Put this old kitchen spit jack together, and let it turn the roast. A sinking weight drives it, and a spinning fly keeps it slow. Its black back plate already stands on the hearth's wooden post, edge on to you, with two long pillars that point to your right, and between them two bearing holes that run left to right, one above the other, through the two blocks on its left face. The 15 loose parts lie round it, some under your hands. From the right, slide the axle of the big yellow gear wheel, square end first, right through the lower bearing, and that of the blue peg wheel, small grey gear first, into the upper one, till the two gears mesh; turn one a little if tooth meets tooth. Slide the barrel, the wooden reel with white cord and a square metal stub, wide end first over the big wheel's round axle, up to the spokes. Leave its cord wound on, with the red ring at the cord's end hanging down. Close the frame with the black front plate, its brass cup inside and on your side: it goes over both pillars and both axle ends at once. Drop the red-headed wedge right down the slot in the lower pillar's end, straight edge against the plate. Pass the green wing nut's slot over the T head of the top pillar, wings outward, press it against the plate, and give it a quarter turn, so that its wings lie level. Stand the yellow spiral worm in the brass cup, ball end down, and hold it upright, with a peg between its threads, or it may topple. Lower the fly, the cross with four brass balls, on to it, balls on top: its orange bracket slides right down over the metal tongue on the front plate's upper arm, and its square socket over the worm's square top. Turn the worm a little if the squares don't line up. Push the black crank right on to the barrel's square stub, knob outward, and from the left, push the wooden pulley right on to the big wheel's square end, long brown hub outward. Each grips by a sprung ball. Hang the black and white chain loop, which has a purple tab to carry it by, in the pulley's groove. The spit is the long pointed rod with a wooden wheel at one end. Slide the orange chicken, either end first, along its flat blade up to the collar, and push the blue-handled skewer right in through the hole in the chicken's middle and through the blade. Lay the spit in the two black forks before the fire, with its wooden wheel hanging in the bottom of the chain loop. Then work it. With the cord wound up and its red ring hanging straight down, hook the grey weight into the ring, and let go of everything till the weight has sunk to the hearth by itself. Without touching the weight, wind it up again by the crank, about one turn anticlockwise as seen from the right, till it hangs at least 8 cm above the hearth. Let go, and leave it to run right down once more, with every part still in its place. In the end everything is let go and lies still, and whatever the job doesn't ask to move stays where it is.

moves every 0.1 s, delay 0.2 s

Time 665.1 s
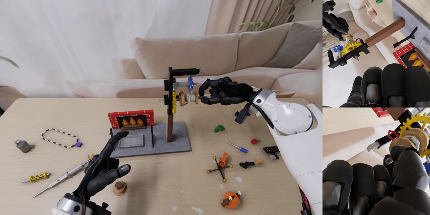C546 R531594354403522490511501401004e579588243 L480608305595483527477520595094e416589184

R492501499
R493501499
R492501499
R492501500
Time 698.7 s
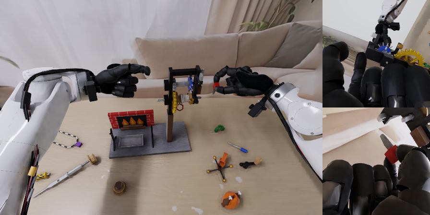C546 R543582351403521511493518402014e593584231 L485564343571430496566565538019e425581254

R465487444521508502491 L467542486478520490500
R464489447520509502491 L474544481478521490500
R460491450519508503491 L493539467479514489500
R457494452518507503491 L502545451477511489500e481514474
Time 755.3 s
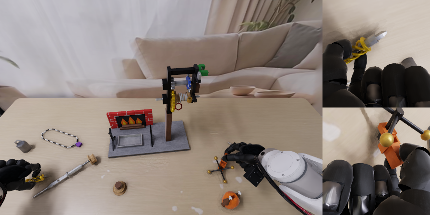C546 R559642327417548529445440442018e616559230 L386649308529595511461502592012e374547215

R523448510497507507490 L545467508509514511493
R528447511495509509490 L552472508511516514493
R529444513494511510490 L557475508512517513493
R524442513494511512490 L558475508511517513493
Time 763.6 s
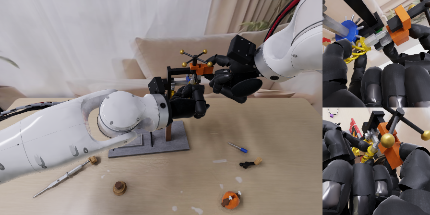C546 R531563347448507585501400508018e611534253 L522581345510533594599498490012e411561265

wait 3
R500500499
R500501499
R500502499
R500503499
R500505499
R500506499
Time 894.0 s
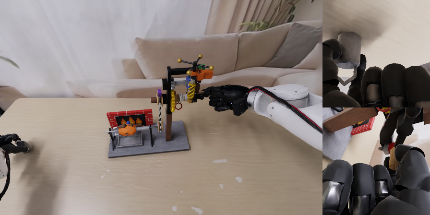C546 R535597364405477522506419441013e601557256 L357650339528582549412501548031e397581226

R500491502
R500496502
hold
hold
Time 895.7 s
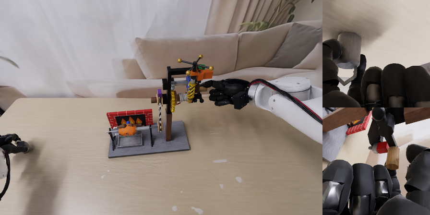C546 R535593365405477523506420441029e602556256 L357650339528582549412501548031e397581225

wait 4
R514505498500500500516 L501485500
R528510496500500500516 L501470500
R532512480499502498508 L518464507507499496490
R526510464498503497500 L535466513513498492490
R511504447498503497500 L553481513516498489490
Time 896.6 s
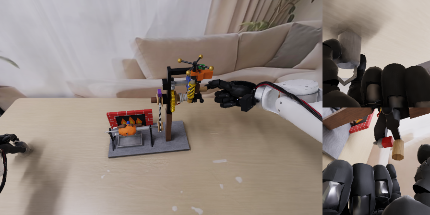C546 R544596362405478524504419441044e606554251 L359643338530581551412503547031e397581221

R501500439498504497500 L558488513518497488490
R483504437498503498500 L561490513518497486490
R469509440498502498500 L560489513518497485490
R456514446498501498500 L559485512514499483490
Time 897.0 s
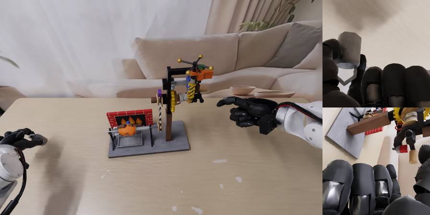C546 R548598341407483532495418443044e617550236 L383640342541561568411510545031e405588216

R452517452498501498500 L559483510510501480490
R448518455498501499500e497515494 L557474510504504477490
R448518458498501499500e494522497 L555470508499507474490
R447517459498501500500 L546464507495509474490
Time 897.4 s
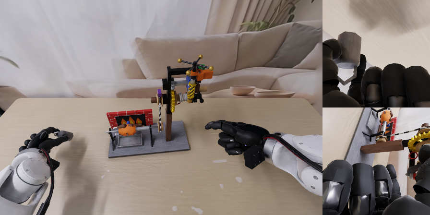C546 R531606322408488536489417445044e620550229 L409637344557539573418531547031e415594214

R448516460498502500500 L540464506491511474490
R468510474 L533461507490513475490
R487503489 L529461507490513476490
L526464506489513477490
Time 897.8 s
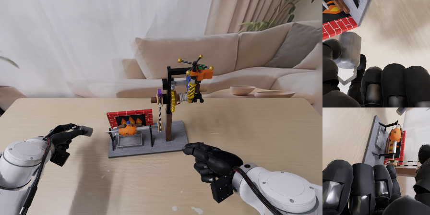C546 R513612307408489539488416448044e617558229 L429627344580521556447568550031e414593218

L527466506488513477490
L528467506487513477490
L529467506487514476490
L529468505487513476490
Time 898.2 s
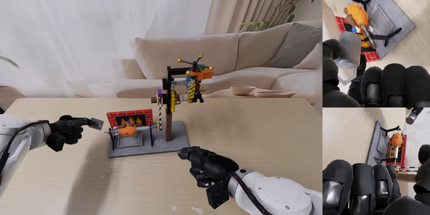C546 R513612308408489539488416447044e616559229 L442616343593499537485590540031e410588230

L529469504487512476490
L534472500486510475490
L538474497484507474490
L544480489483500475490
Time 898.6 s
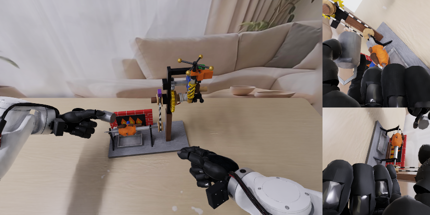C546 R513612308408489539488416447044e616559229 L455606342593471523525595519031e412584242

L547486483481494477490
L545499472481485483490e482516451
L525498482491488492490e466501464
L532507472484483495490e476509447
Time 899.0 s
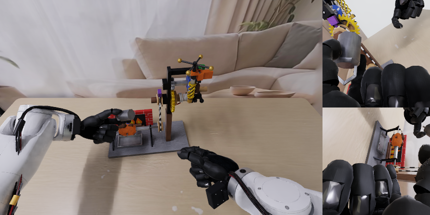C546 R513612308408489539488416447044e616559229 L473601337578449538555584500031e417588239

L545518458478475496490e507525424
L554523446473469496490e541534406
L557524439470464496490e562531396
L557523434468459496490e575522391
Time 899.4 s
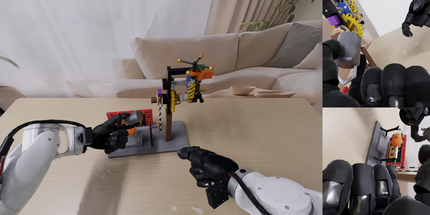C546 R513612308408489539487416447044e616559229 L481605333566453558557582502031e419592224

L555523431466456495490e586509391
L553522430465455494490e593495398
L536510448475470494490e567490431
L519495473489490494490e529492471
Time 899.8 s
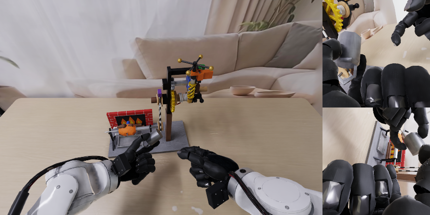C546 R513612308408489539487416447044e616559229 L497615316529476593555583504031e436598200

L499492499500497499490
L498494503
L499494503
L500494503
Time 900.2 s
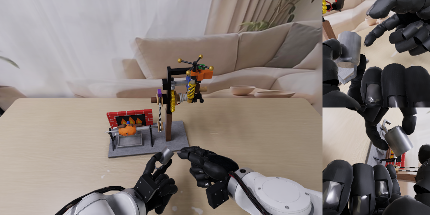C546 R513612308408489539487416447044e616559229 L502615309520485597559581501031e448596187

L500494503
L500495502
L500497502
L500498501
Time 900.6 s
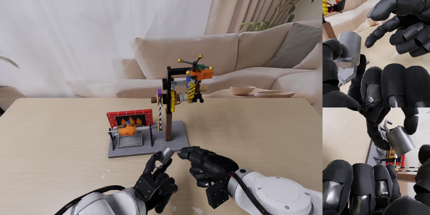C546 R513612308408489539487416447044e616559229 L502614309520484597559580502031e448596187

hold
hold
hold
hold
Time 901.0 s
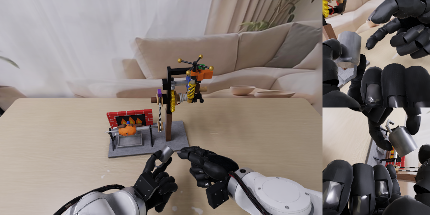C546 R513612308408489539487416447044e616560230 L502614309520483597559580502031e448596187

R492502505500496505500
R486503509501493509500
R491503510501496507500
R493502508500498504500
R490500506500497504500
R490499505500498504500
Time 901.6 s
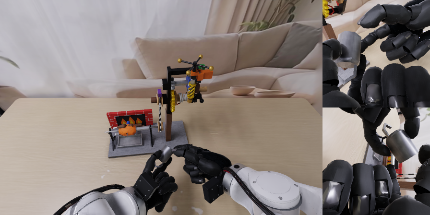C546 R508613310407481532499415447044e613562232 L502614309520483597559580502031e448596187

R493500505500499502500
R493499503
R493498503
R493498502
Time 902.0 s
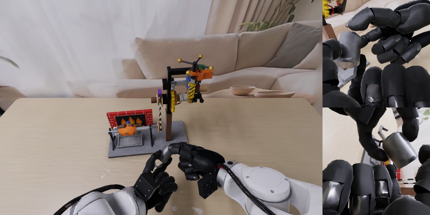C546 R505613312407477530504416446044e611565234 L502614309520483597559580502031e448596187

R494498502
R496499502
R498499501
hold
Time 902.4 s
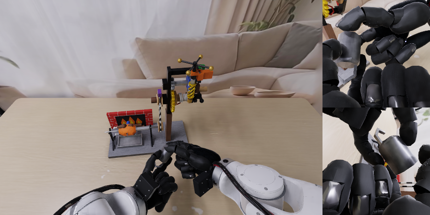C546 R502612313407477530504416446044e610566235 L502614309520483597559580502031e448596187

hold
hold
R500500500500500501460
R500500500500500501460
R500501499500500500475
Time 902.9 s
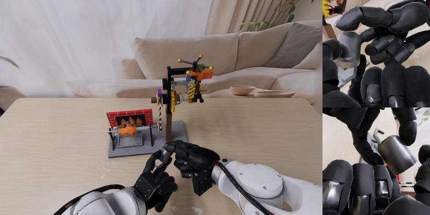C546 R502612313407477530504416446029e610566235 L502614309520483597559581502031e448596187

R500501499500500500475
R500501499500500500475
hold
hold
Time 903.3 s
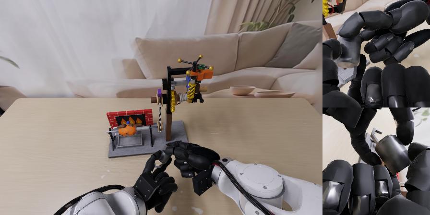C546 R502612313408476530504416446029e610566235 L502614309520483597559581502031e448596187

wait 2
L500500500500500500520
L500500500500500500520
L500500500500500500513
R500498501 L499502500
R500497502 L499502500
R500498502 L499502500
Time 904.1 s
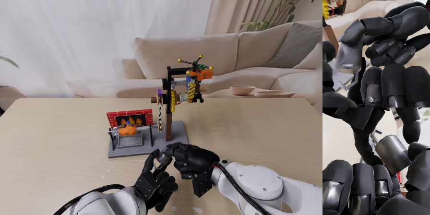C546 R502613313407477530504416447029e610566235 L503613309520483596560580502042e448596187

R500498502 L499502500
R500498501 L499502500
R500498501 L499502500
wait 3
L494506488
L487511476
L478512471
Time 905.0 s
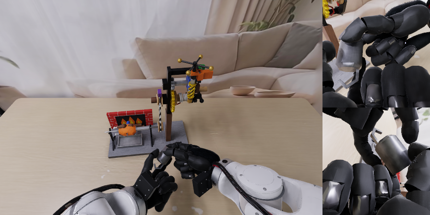C546 R502613313407477530504416446029e610566235 L502614308520483597560580502042e446595185

L472510472501500500500
R505502508491503509490 L457501483504500500500
R510504516483506519490 L445494492506500500500
R514508521481507521490 L438489499508500501500
